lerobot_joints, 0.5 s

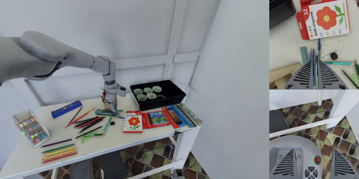R joints -82 1 -1 -102 0 -54 0, 242 -213 -279, 26 2 -96, 1 -100 -2, 119. L joints -50 16 138 -60 -45 15 -57, 613 167 60, 0 0 -100, -98 20 0, 13. Base. Camera 54 23 647, 81 0 -59, -1 -100 -1
{"right_j1.pos": -82.1, "right_j2.pos": 0.6, "right_j3.pos": -1.0, "right_j4.pos": -101.9, "right_j5.pos": 0.1, "right_j6.pos": -54.4, "right_j7.pos": 0.0, "right_grip.pos": 99, "left_j1.pos": -49.8, "left_j2.pos": 16.2, "left_j3.pos": 137.8, "left_j4.pos": -59.8, "left_j5.pos": -44.5, "left_j6.pos": 15.3, "left_j7.pos": -57.4, "left_grip.pos": 10, "forward.pos": 0.0, "left.pos": 0.0, "turn_left.pos": 0.0}

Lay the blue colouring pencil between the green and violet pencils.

{"right_j1.pos": -82.1, "right_j2.pos": 0.6, "right_j3.pos": -1.0, "right_j4.pos": -101.9, "right_j5.pos": 0.1, "right_j6.pos": -54.4, "right_j7.pos": 0.0, "right_grip.pos": 99, "left_j1.pos": -47.5, "left_j2.pos": 13.0, "left_j3.pos": 136.7, "left_j4.pos": -57.7, "left_j5.pos": -44.7, "left_j6.pos": 17.0, "left_j7.pos": -56.7, "left_grip.pos": 10, "forward.pos": -0.1, "left.pos": 0.1, "turn_left.pos": 0.0}
